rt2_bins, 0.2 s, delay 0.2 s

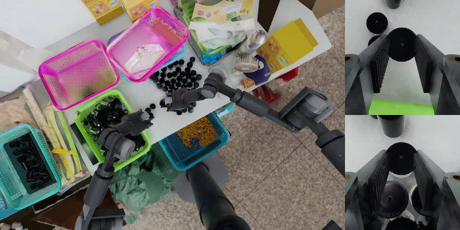R 621 -22 33, 22 49 -84, 91 -41 0, 25. L 592 66 88, 7 -36 -93, -98 -17 0, 25. Camera 513 -21 975, 4 -1 -100, -47 -88 0

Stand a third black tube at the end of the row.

0 127 131 135 128 128 128 182 128 128 128 128 128 128 182
